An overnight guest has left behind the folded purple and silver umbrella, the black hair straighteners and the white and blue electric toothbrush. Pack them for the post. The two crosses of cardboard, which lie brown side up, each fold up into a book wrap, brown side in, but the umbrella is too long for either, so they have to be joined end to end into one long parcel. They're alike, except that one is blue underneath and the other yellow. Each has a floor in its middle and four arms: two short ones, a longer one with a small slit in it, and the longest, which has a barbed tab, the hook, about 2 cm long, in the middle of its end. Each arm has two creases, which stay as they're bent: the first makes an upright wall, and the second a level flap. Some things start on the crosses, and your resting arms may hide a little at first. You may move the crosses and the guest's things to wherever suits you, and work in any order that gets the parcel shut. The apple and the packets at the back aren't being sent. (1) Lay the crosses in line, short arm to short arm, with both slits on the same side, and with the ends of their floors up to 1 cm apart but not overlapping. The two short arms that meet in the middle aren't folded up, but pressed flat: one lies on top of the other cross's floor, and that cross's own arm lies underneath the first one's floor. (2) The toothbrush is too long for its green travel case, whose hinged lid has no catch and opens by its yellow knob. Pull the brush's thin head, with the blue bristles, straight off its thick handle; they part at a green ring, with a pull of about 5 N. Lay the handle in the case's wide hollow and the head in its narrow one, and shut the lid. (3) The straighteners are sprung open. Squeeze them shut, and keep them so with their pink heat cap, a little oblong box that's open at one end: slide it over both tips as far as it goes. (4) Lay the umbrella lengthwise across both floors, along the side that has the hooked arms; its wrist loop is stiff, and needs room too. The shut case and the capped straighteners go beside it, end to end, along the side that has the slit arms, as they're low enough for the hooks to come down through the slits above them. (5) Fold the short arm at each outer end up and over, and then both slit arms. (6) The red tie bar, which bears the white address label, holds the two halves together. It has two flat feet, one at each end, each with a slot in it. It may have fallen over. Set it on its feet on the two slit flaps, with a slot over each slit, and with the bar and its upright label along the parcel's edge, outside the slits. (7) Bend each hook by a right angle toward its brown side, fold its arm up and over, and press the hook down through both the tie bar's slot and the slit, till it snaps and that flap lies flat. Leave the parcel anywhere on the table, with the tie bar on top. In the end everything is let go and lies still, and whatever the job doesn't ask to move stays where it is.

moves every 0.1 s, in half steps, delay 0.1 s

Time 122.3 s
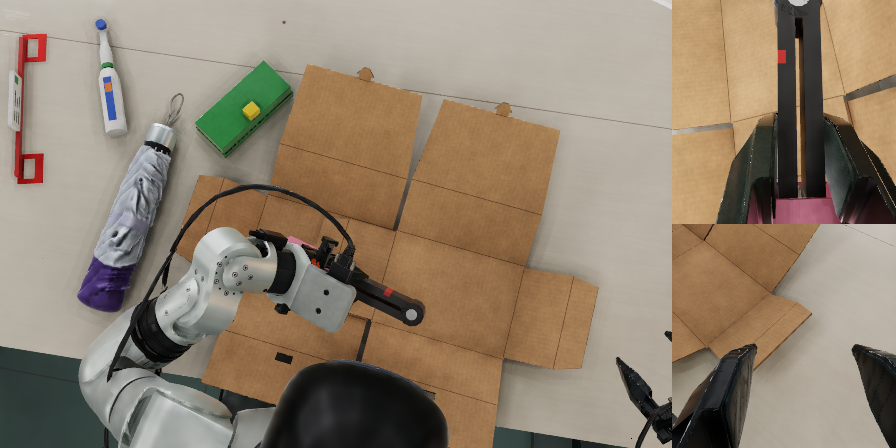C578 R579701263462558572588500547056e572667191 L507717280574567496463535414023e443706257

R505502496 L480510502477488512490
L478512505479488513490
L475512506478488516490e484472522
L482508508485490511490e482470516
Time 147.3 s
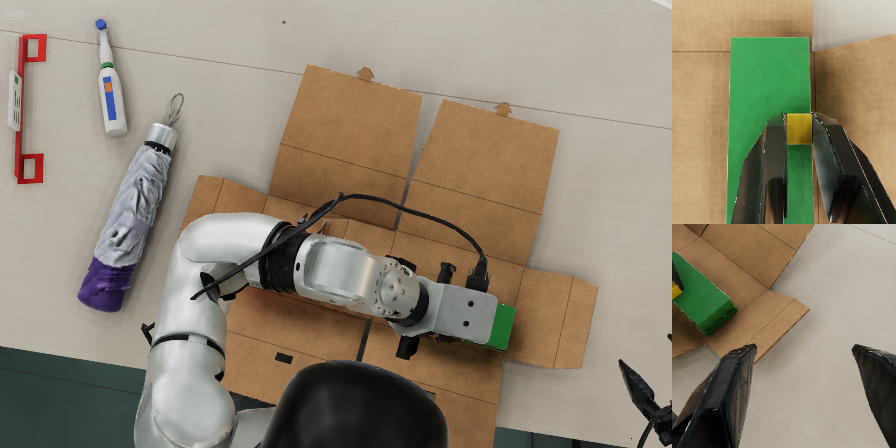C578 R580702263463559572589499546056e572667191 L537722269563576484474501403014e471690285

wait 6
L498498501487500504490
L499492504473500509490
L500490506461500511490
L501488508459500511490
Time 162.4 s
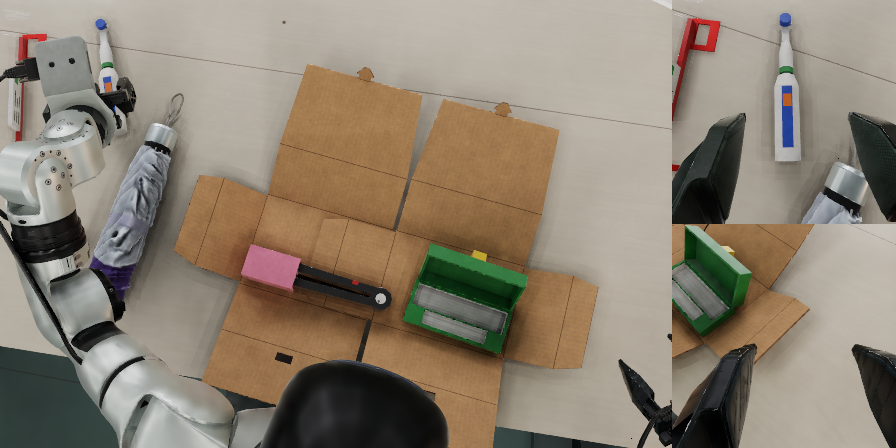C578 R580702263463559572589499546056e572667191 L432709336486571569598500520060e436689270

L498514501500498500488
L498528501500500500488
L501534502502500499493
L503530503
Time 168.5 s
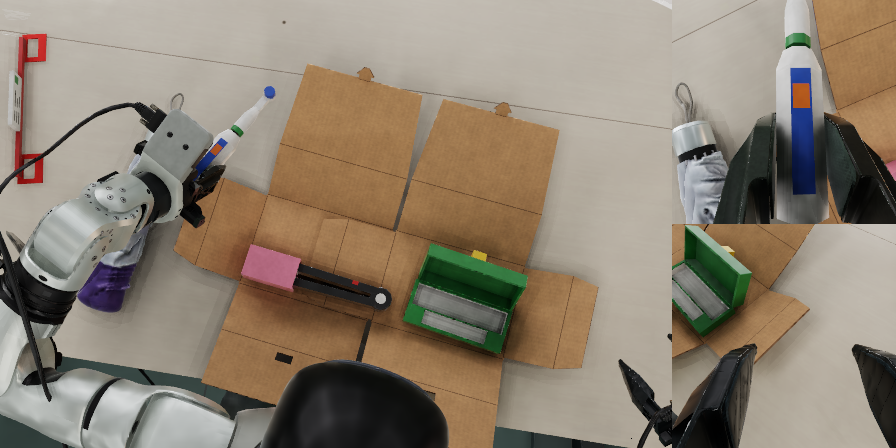C578 R580702263463559572589499546056e572667191 L468708313544572554577501436024e425679257

L567500453499544498490
L566502451499544498490
L566502451499544498490
L566504451499542498490
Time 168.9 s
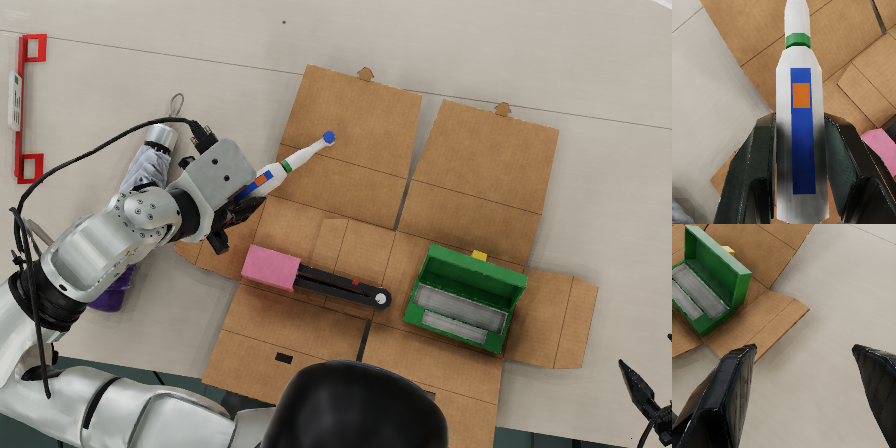C578 R580702263463559572589499546056e572667191 L480707304558571540556501417024e425677258

R470500512499488503485 L562504452497542499490
R442498521500474506485 L560506451497540499490
R441500519501476508491 L539508466496528499490
R439500518499474511492 L541508465495528497490
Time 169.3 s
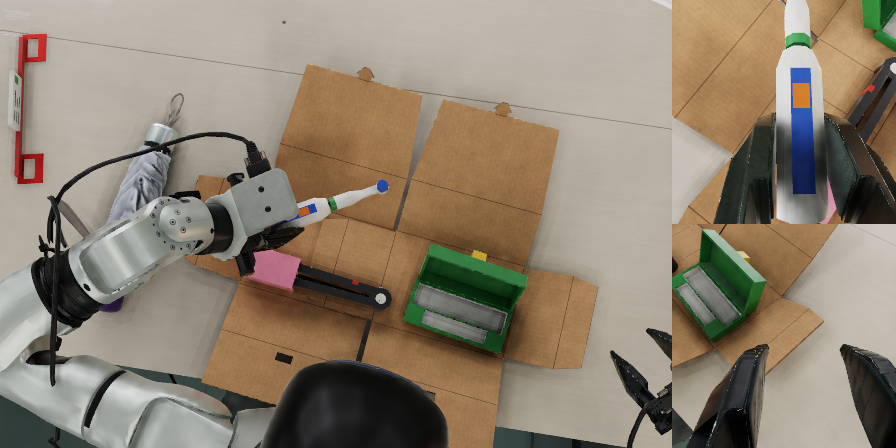C578 R575701265457558568585501553042e573666193 L491707296567570525532503405024e427675262

R428502519499470511492 L547508463496530499490
R441500518499474509495 L540506468496524499490
R437504514498474507500 L540512462492528501490
R432504516497470505500 L545512458492532503490
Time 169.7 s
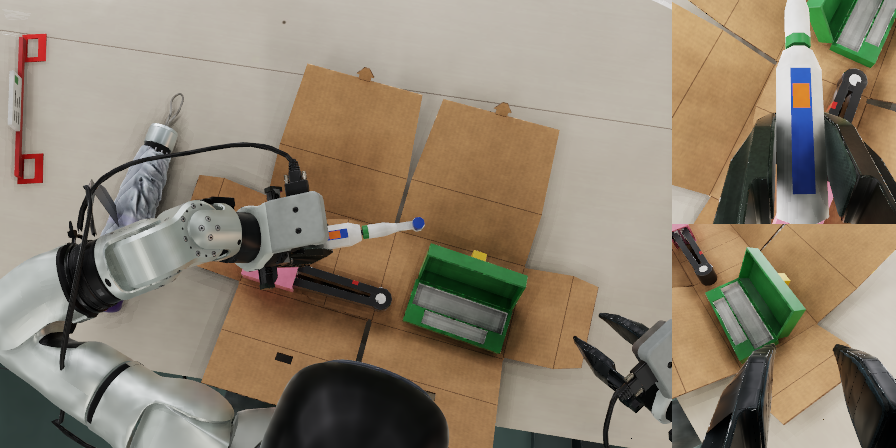C578 R565701268444556560575504566035e576664199 L499706290570570513515503401024e431676268

R417502517499462503500 L562512452496542499490
R419506510499462503500 L561522448495542504490
R427512503496464499500 L559536449495542504490
R437524494491468499500 L553540455495538504490
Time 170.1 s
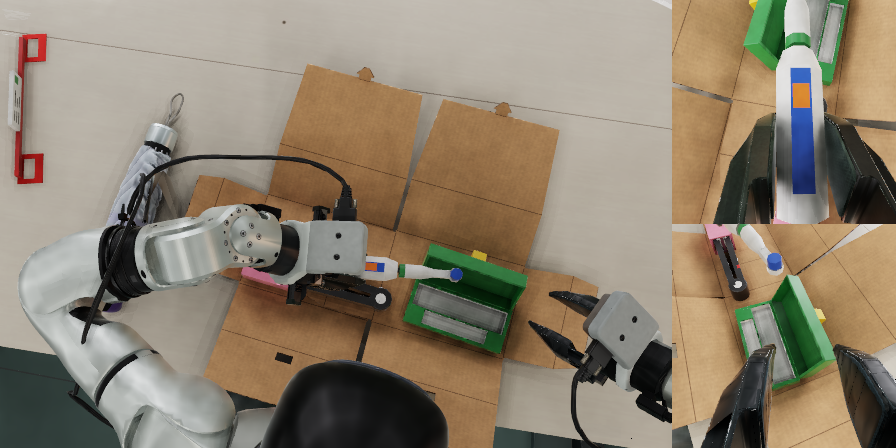C578 R551698273432555548558500582035e578660207 L509707282572570494490503401024e438680275

R457538485486478496500 L538538468497526503490
R461536485489478491500 L521522487498512501490
R465528490494476487500 L509510495
R464524493496474489500 L507500502
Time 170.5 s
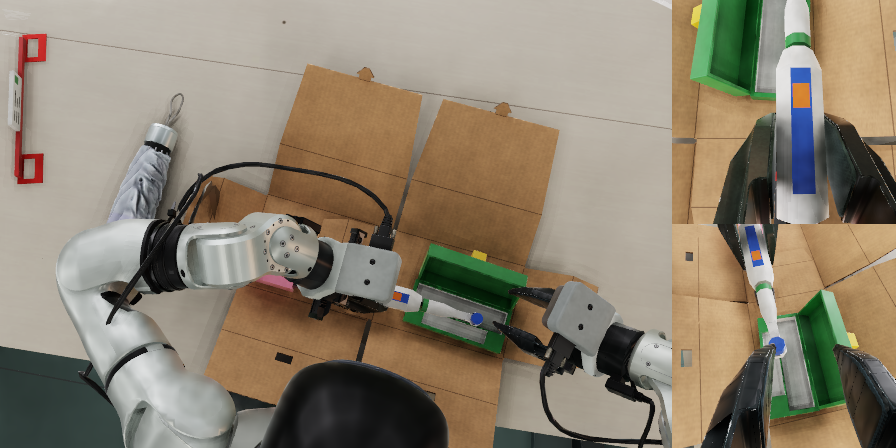C578 R543702273426558536545501590035e580667211 L515713277568571483475501403024e444684279

R479522492495484491500 L505500503
R483518493496488493500 L505500503
R484514495497488492500 L504498501
R480510496500486494500 L504498501
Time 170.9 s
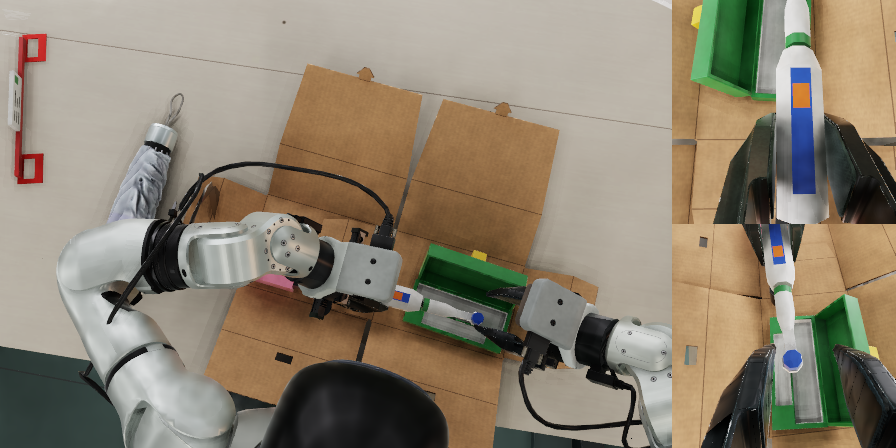C578 R539705273426561528536501593035e580671215 L515713277569571483475501403024e444684279

R482512496500488494500
R484510497500488494500
R482510497500488494500
R485508499501488496500
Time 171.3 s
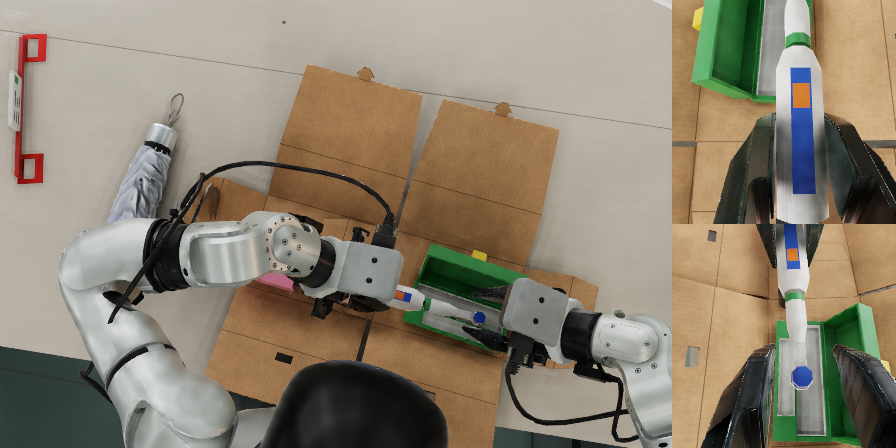C578 R536706272426563523529500596035e580673217 L515713277569570483475501403024e444684279

R491506497499492496500
R495504497 Le496490501
R499502498 Le496490501
hold
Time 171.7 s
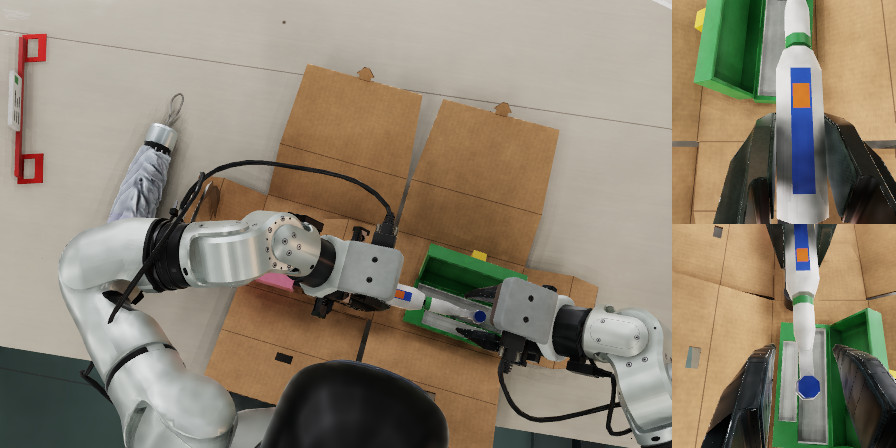C578 R534707272426564520526500597035e580674219 L515712277569570483475501403024e444684279

hold
hold
hold
hold
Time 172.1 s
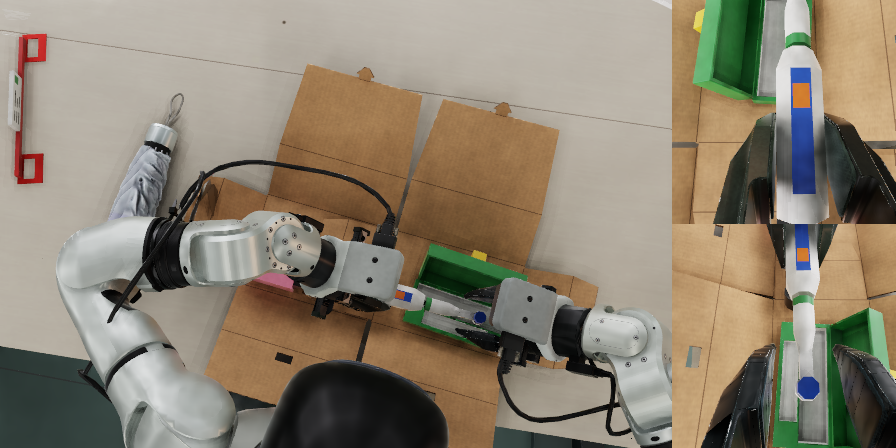C578 R534707272426564520526500597035e580674219 L516712277569570483475501403024e444683280

hold
hold
R487502504
R477506508
R472508509
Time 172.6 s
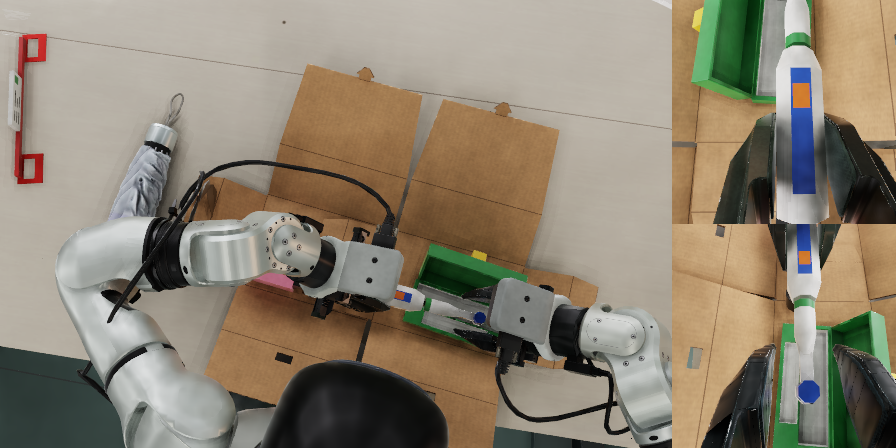C578 R533707272426565519525500597035e580674220 L515713277569570483475500403024e444683280

R479508507499500498500
R485510505
R487510504
R489510504
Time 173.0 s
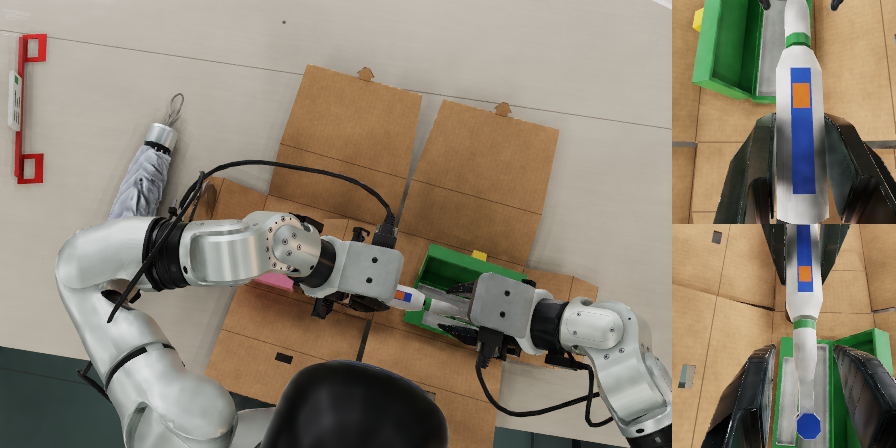C578 R529708273426565519524500597035e580676222 L515713277569570483475501403024e444683280

R491510503
R491514503
R491514503
R492510503500500500466
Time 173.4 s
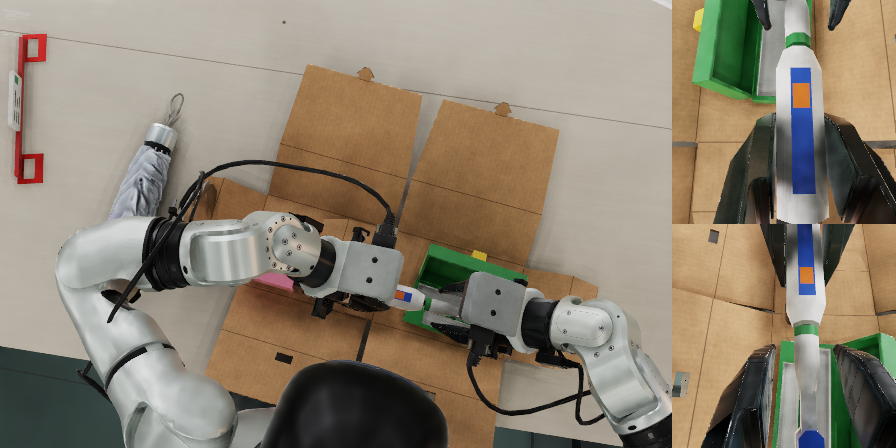C578 R527710274426565519524500597035e580678223 L515713277569570483475501403024e444683280

R496504501500500500466
R498502501500500500479
R498500501500500500487
R498500501500500500487
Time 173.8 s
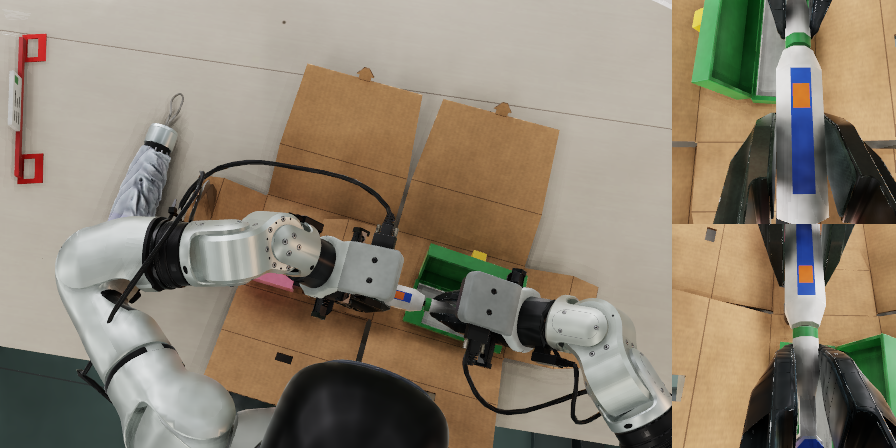C578 R527711274427565519525499597014e579679224 L515713277569570483475501403024e444683280

R498500501500500500487
hold
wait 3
R504500499 L496500501
R508500497500502500490 L491500503
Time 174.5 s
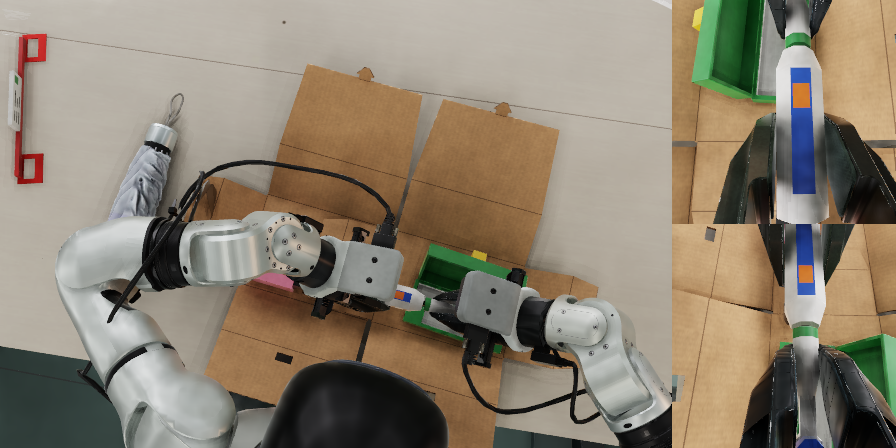C578 R527711274427566519524499597014e579679224 L515713277569570483475501403024e444683279

R514500498500504500490 L486500502501498502490
R520502498499506496490 L485502505
R525504498496508493490 L481504506502494506490
R528508497495508491490 L477508508499494511490
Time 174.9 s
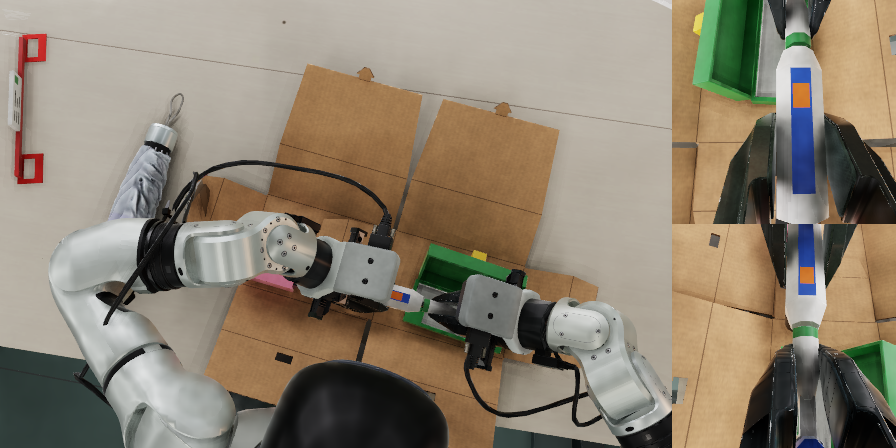C578 R526710274425564520523497597014e580678223 L515712276570569482474502403024e443682279

R527510498493510492490 L478508509499492511490
R527512499492510490490 L480512511499492511490
R528514501492510490490 L480512511499492511490
R528516503492510490490 L481514513499492511490
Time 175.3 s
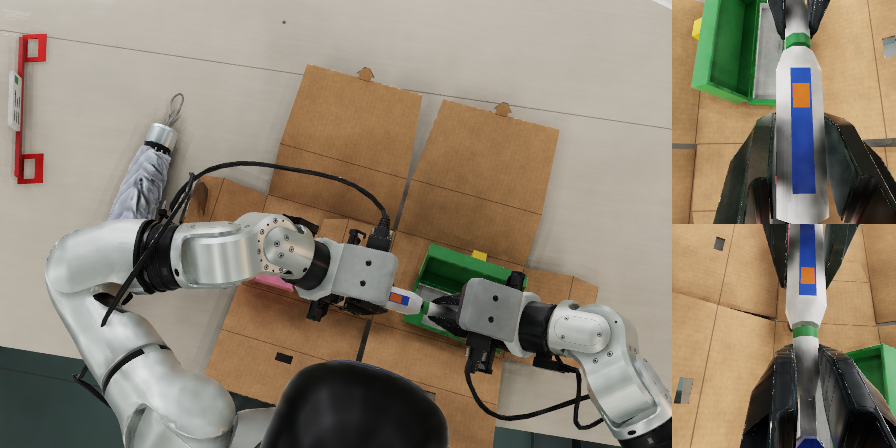C578 R526709273425563519523497597014e580678222 L515711276571568482474502404024e442682279

R528516503492510490490 L481514513499492511490
R528516503492510490490 L481514513501492510490
R528516501492510490490 L481514513501494510490
R528516501492510490490 L481514513499494511490
R528516503492510490490 L481514513499492511490
R528516503492510490490 L481514513499492511490
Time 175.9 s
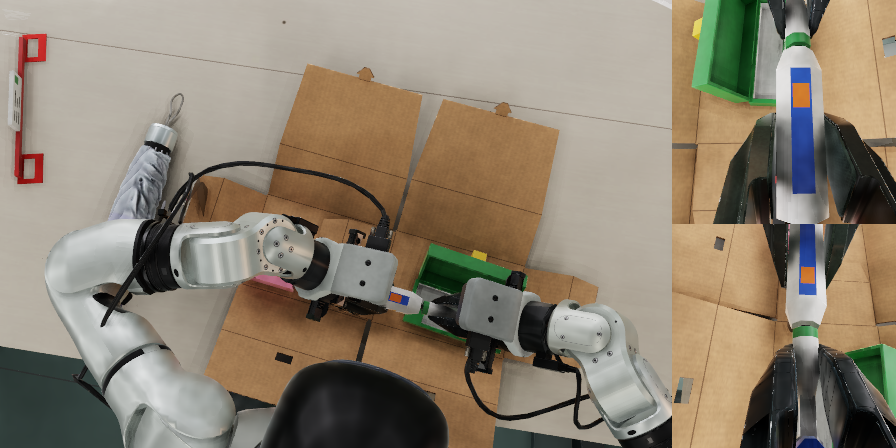C578 R526709273425563519522497597014e580678222 L515711276571568482473502404024e442681278

R528516503492510490490 L481514513501492510490
R528516501493510492490 L481514513501492510490
R517508501497506497490 L490508508500496506490
hold
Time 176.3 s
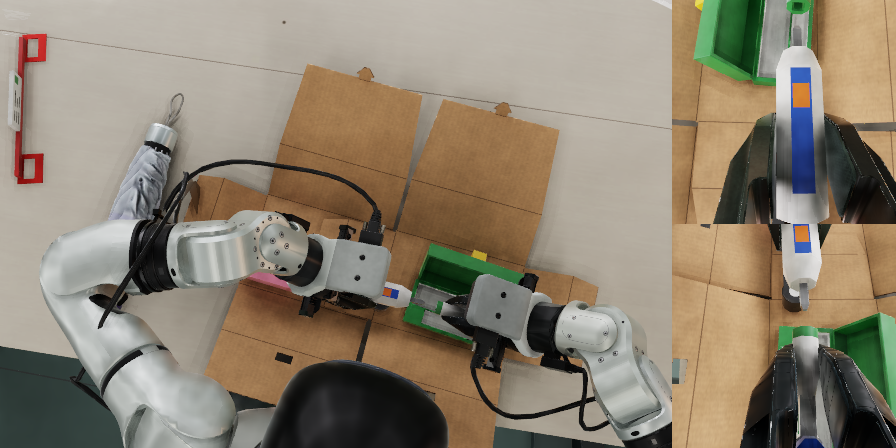C578 R530712273429568520527500596014e580677222 L512713278567572485477500403024e441681278

R499496504
hold
hold
hold
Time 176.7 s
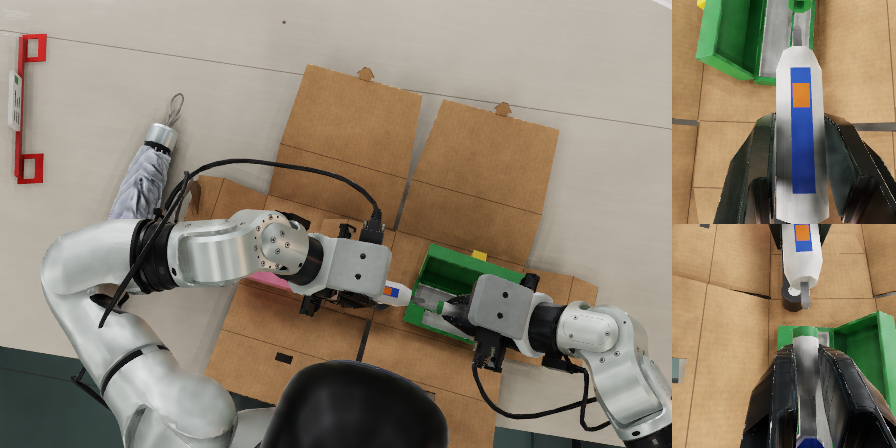C578 R530711273429567521527499596014e580677221 L512713278567572485477500403024e441681278

hold
R497512499501502502490 L492500501
R497522497501504504490 L486500502
R496528495 L482500504
R497526497501504502490 L487498504
R497522497501502502490 L489498504
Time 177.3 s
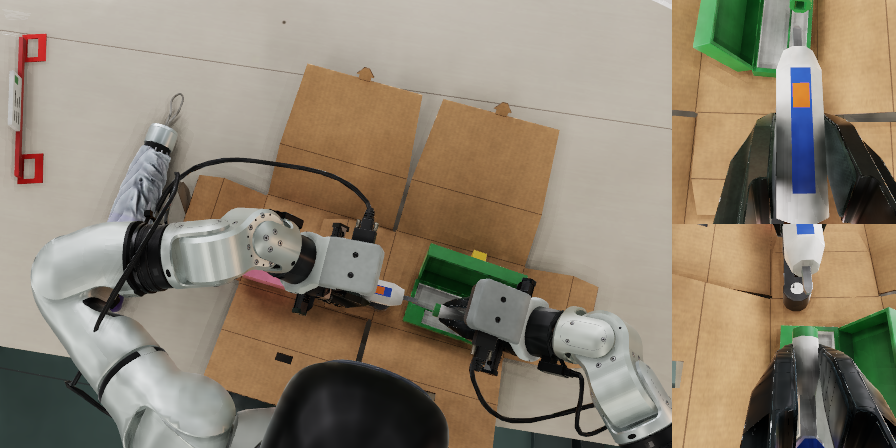C578 R530714273428566522529500596014e580679220 L510713278567573484477500403024e439680277

R496522495501502502490 L491498503
R496522495501502502490 L491498503
R496520495501502502490 L489498504
R497518497 L491498503
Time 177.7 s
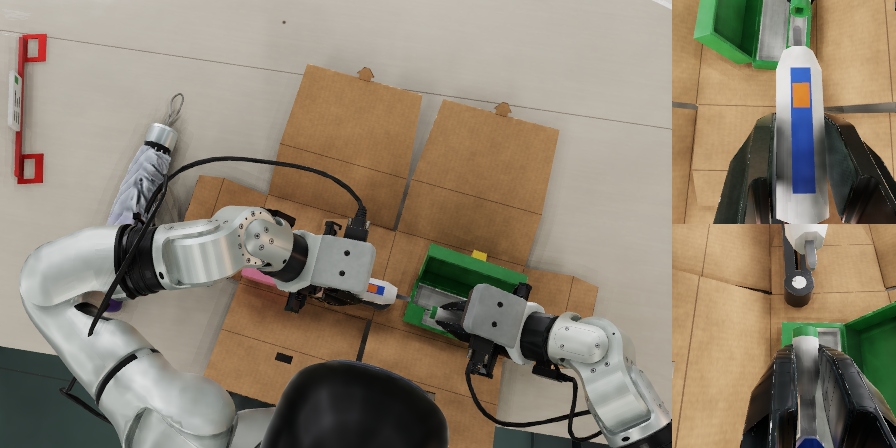C578 R529717272427565524530499595014e579681219 L508713279567573484477500403024e437679275

R499512496 L495498504
R499508496
R499506496
R499504496
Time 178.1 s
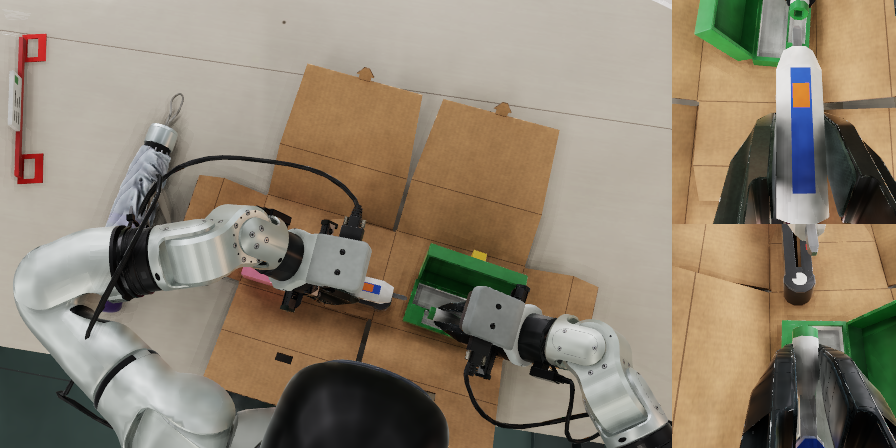C578 R529719272427564524531499595014e579682219 L507713279567572484477500403024e436678275

R499504496
R499504496
hold
hold
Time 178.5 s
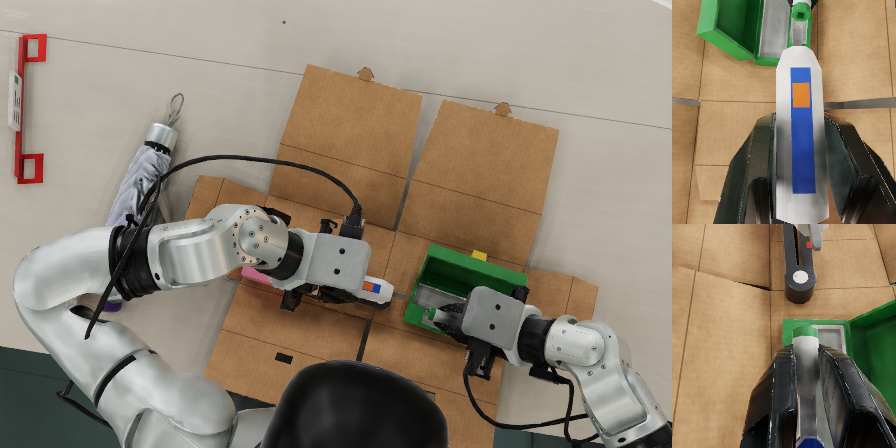C578 R529719272427564524531499595014e579682219 L507713279567572484477500403024e436678275

hold
hold
R500510500500502500490
R500520500500504500490
R500524500
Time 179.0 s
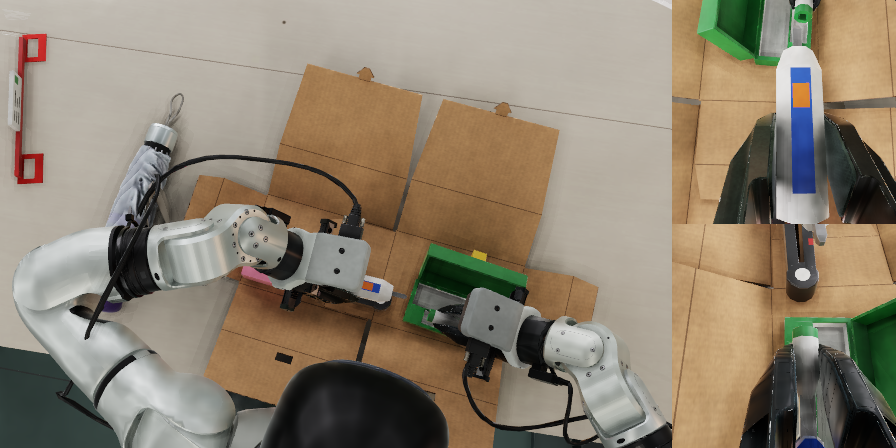C578 R529720272427564524531500595014e579682218 L507713279567572484477500403024e436678274

R503522501500504500490
R503520501500504500490
R503514501
R503512501
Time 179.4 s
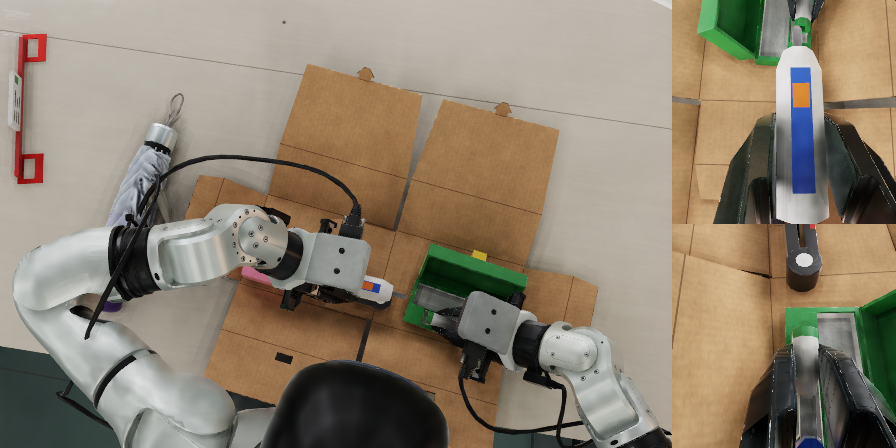C578 R529724272428565525533500594014e578684218 L507713279567572484477500403024e436678274

R501514502
R501516502
R501510502
R502506499
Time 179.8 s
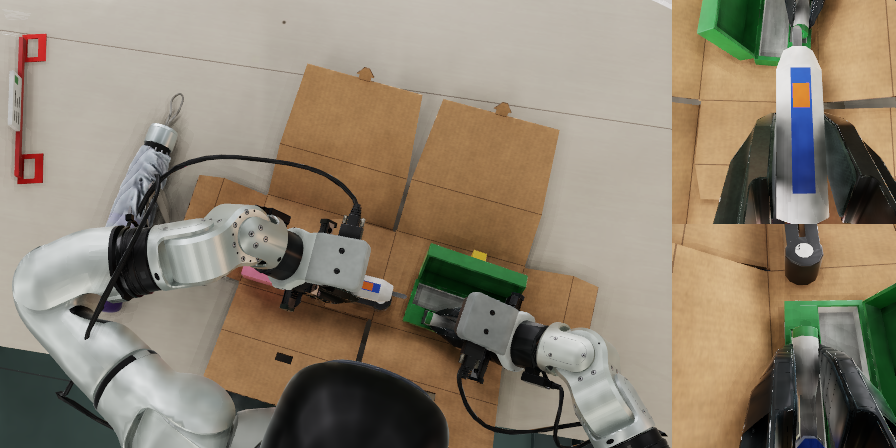C578 R529726272428564526534500594014e578685218 L507713279567572484477500403024e436678274

R500502500500502500514
R500502500500502500507
R500500500500500500505
hold
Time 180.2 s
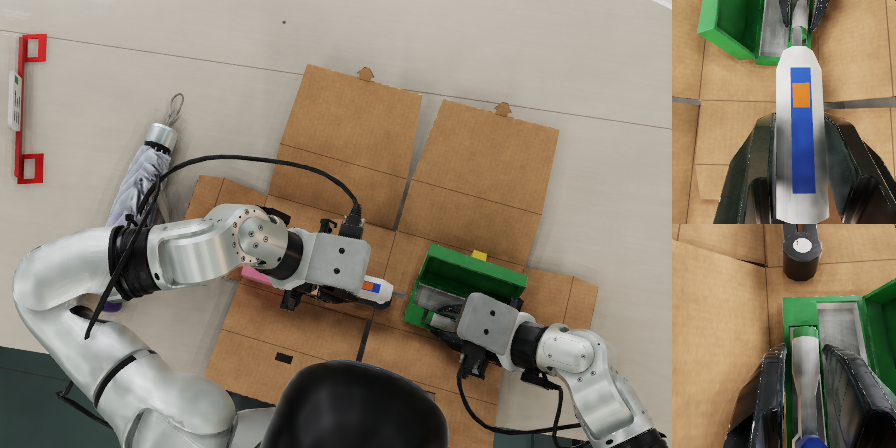C578 R529727272428565527534499594022e577685218 L507713279567572484477500403024e436678274

hold
hold
hold
hold
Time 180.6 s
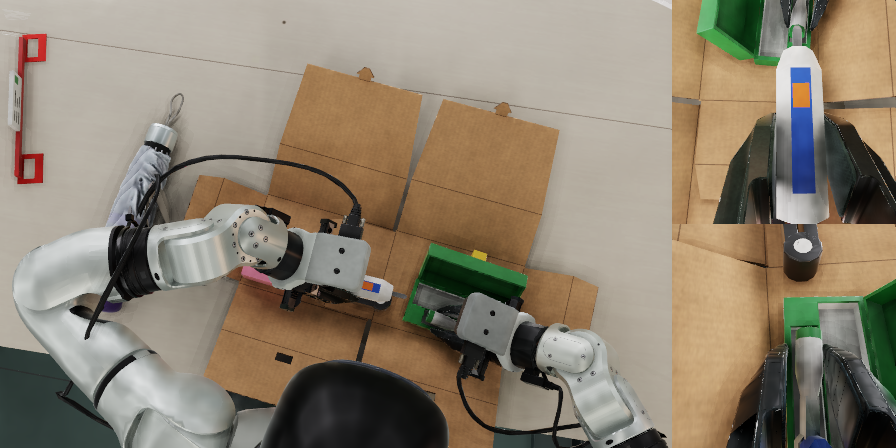C578 R529727272428565526534499594021e578685218 L507713279567572484477500403024e436678274

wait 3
R501488502
R503476501
R504474499
R505476496
R519482494 L528506495500502500490
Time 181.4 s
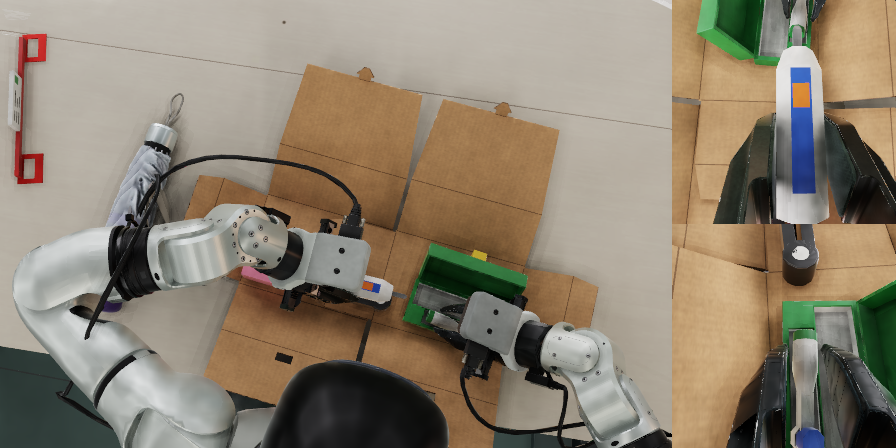C578 R530724272429565526534499594021e578683217 L507713279567572484477500403024e437679275

R533484491 L556514492500506500490
R535484492 L568520490500506500490
R550480492 L564528496499504504490
R565476487 L566528497501504504490
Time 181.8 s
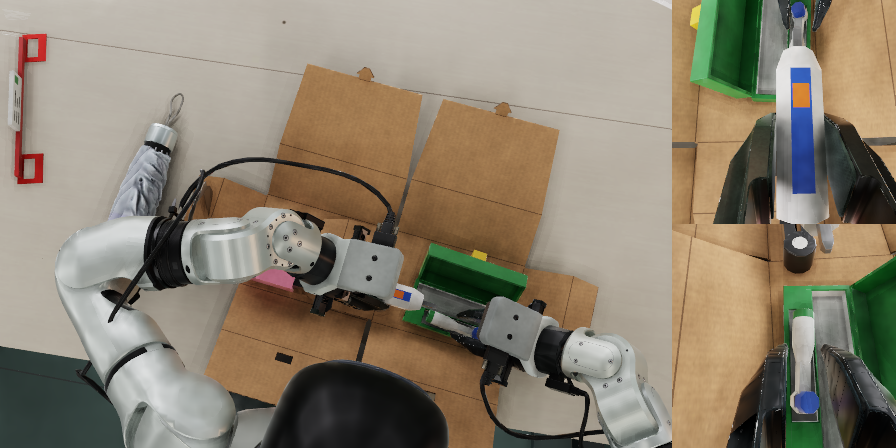C578 R535722270429565526533499594021e579680215 L517714277568571481473500404024e445683280

R571476485 L566526497501506504490
R571472487 L566526497503504503490
R570472489 L566524497503504503490
R568474490 L564522496503506503490
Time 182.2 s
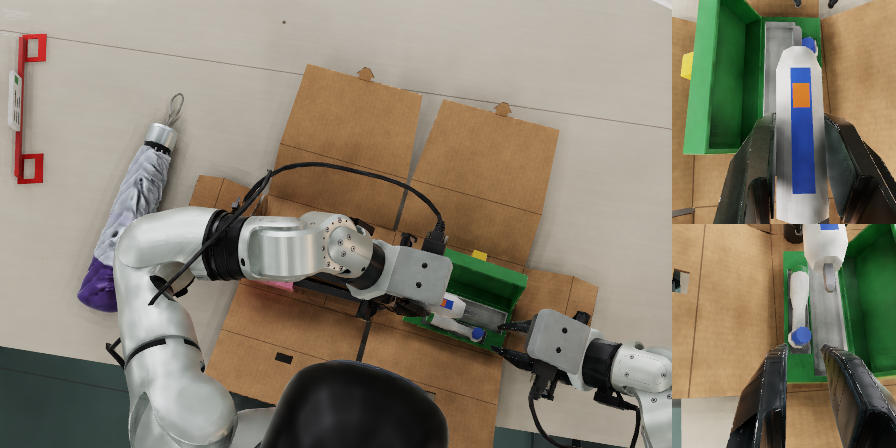C578 R547719266429565525533500594021e579675211 L529718275567571478469499405024e458687284

R549480494 L540516501
R540484495 L520508504
R539484496 L505500503
R539486496 L504496501
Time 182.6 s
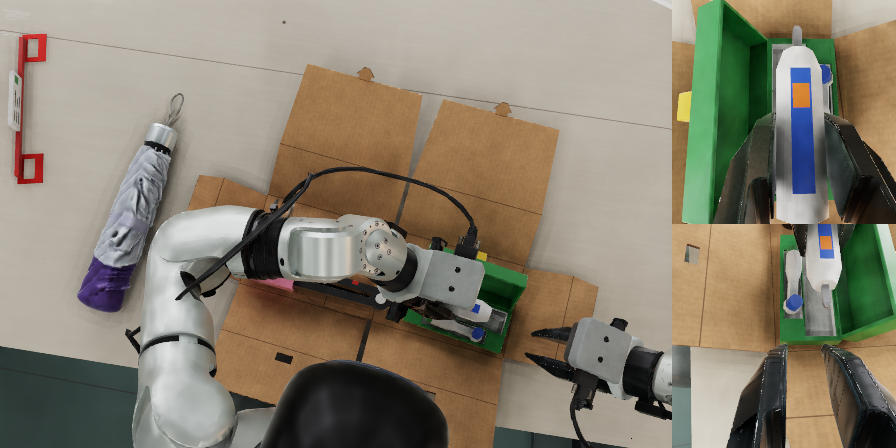C578 R555716264428565525532500595021e579673210 L535721275565572477468499405024e465689285

R534488495 L506494498
R528490497 L506496498
R525490498 L504496499
R523490499
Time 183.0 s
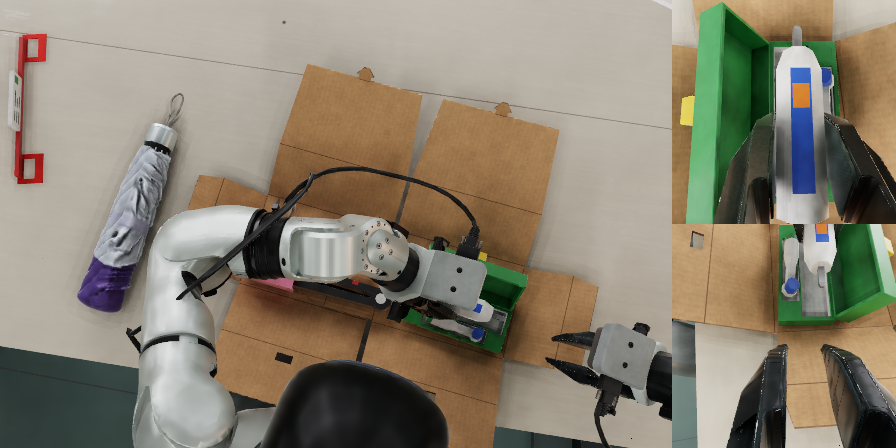C578 R560715263428565525533500595021e579673209 L536720275565572477468500405024e465688285

R521490499
R521490499
R517490501
R513492502
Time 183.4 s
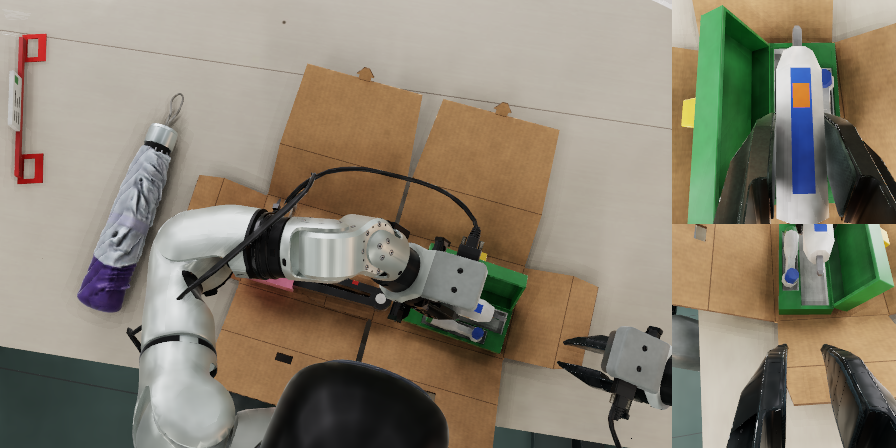C578 R562714262428565525533500595021e579673210 L536720275565572477467500406024e466688285

R508494504
R506494504e501490502
R504494505e501488502
R503496503
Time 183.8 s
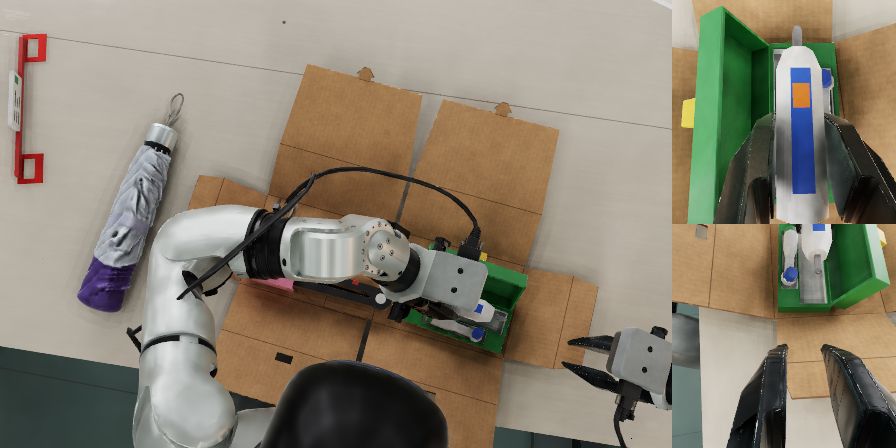C578 R563713262428565525532499595021e579672210 L536720275565572477467500406024e466688285

hold
hold
hold
hold
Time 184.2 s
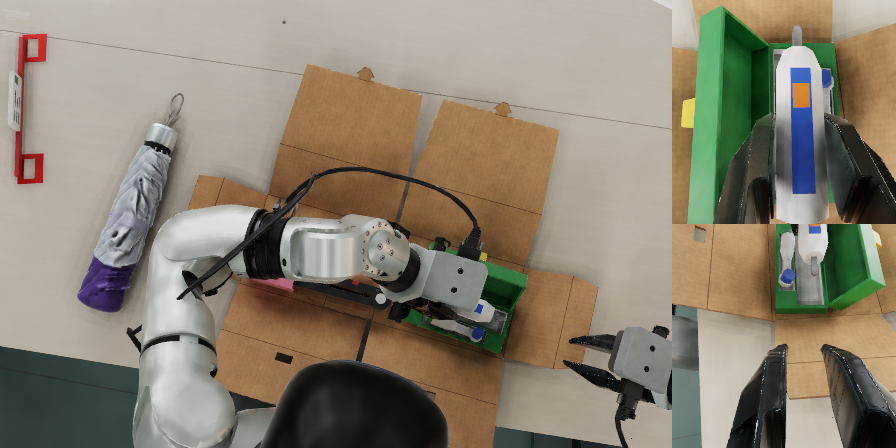C578 R563713263428564526533499594021e580672210 L536720275565572477467500406024e466688285

hold
hold
L500512500
L500522500501500502490
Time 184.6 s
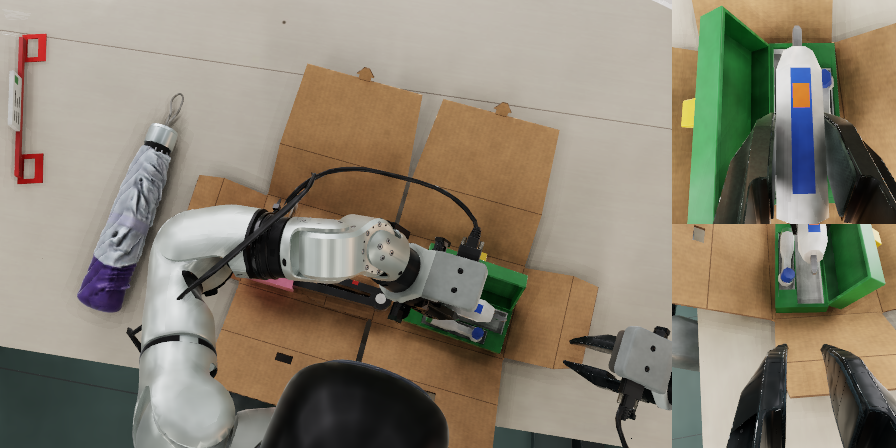C578 R564713263428564526534500594021e580671210 L536720275565572477467500406024e466688285

L500526500
L498526501501500504490
L499522503
L498516501
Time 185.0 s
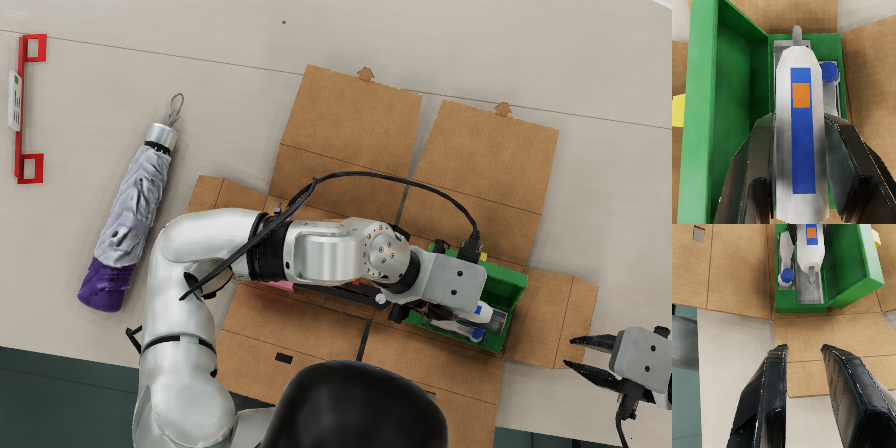C578 R564713263428564526534500594021e580671210 L536723276565573478467501406024e466689285

L498516501
L499518498
L500520500
L499514498
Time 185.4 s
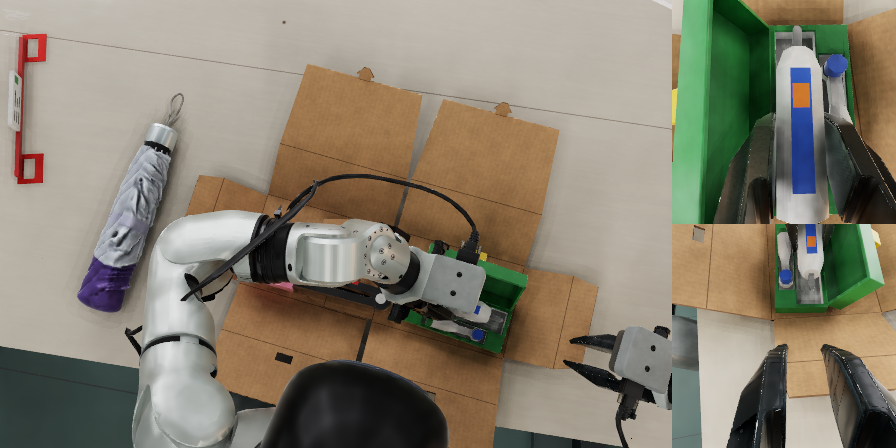C578 R564713263428564526534500594021e580671210 L536726276565573479467501406024e466690284

L497508499
L495508497497498503514
L495508497497498503507
L495508497497498503505
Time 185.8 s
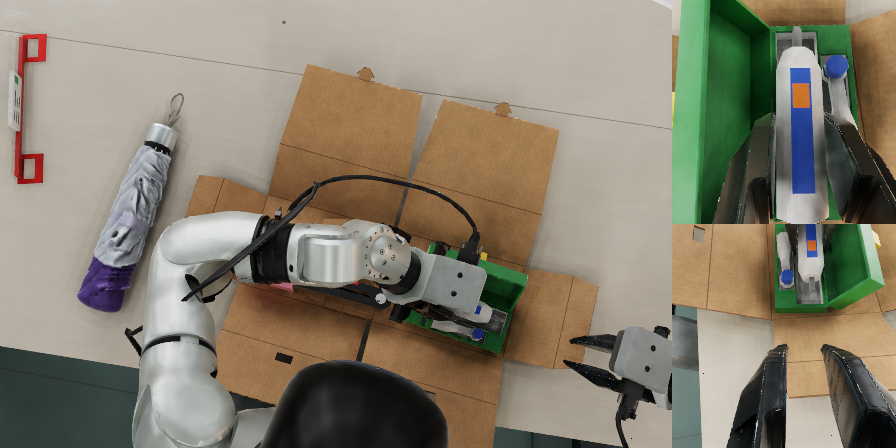C578 R564713263428564526534500594021e580671210 L536726276565573479467502406028e466691284

L495508497
L496508499
L496508499
L496506499
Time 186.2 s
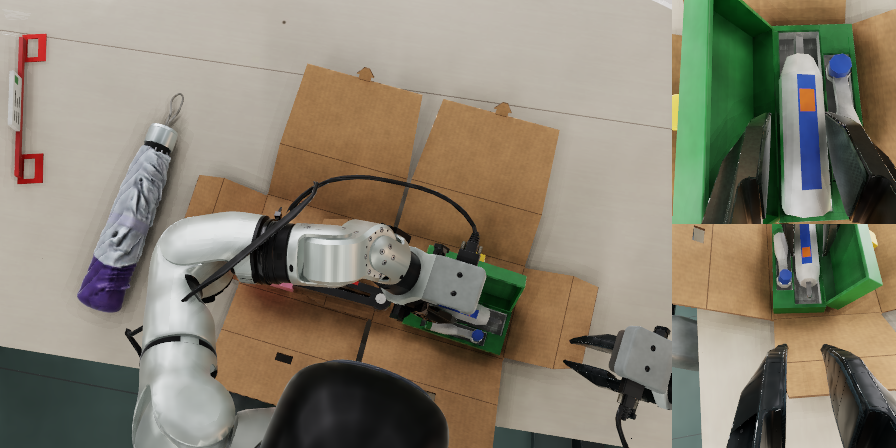C578 R564713263428564526534500594021e580671210 L536726276565573478467501406030e466691284

L496506499
L496506499
L497506499
L496506499
L496506499
L497504499
L497504499
L497504499
L497504499
L497504499
L497504499
L497504499
L497504499
L497488499
L497472499
L497472499
L504474501
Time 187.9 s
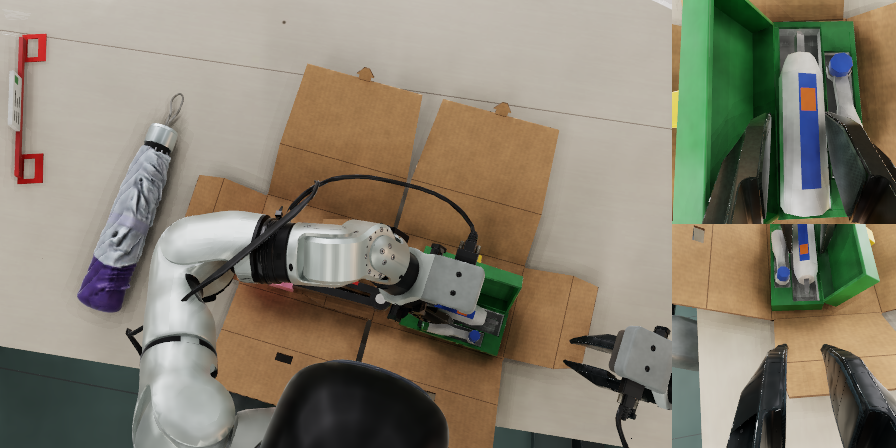C578 R564713263428564526534500594021e580671210 L535726276562575478468499405030e466690284

L511478503504502492500
L511482503504502492500
L511482503504502492500
L511482503504504492500
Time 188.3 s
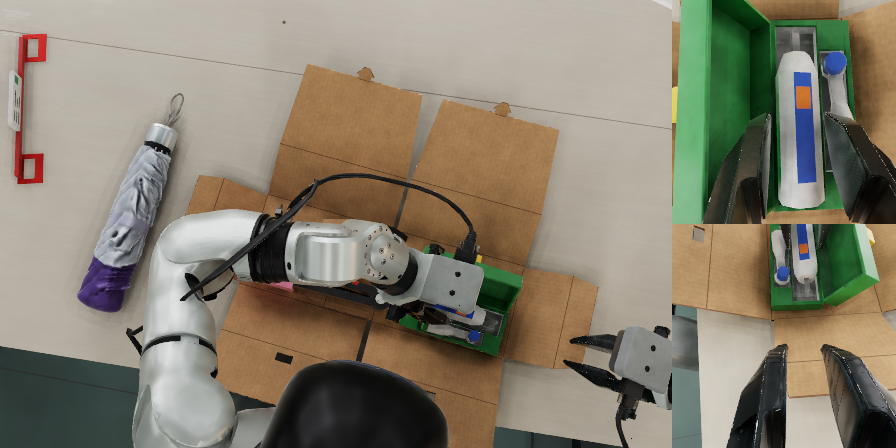C578 R564713263428564526534500594021e580671210 L534725275562575478468498405030e466690284

L509486503503502495500
L505490503
L503496501
hold
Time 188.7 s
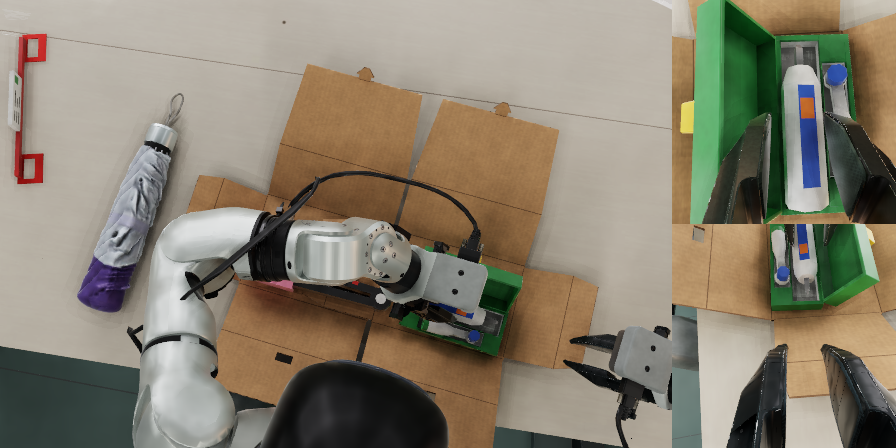C578 R564713263428564526534500594021e580672210 L536723276564574478468500405030e466689285

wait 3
R482504523500500500509 L497478497
R463508546503498501509 L494454494
R455514549501496502506 L491446492
R452520547498496501511 L488458496
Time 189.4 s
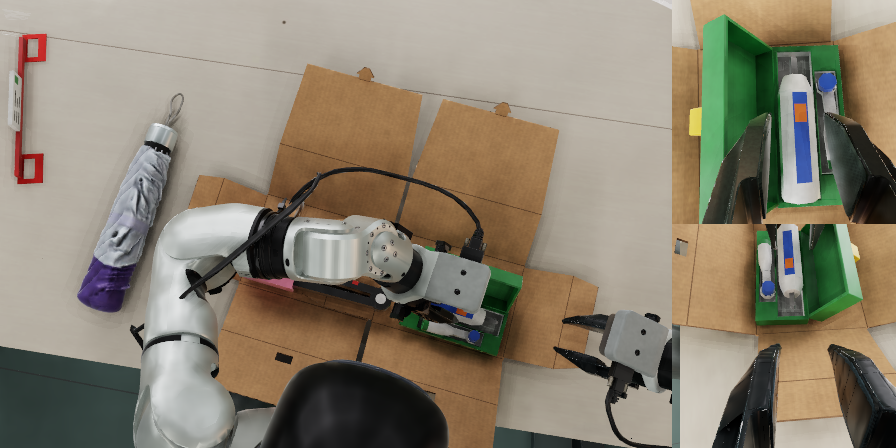C578 R560713268427563527533497594029e580674213 L536718275564574478467500406030e467688286

R452518552498496501511 L487472498500496500500
R453516549498494501506 L489480499
R453518549498496501511 L480486504502490499500
R452518554497496499511 L469494508502484499500
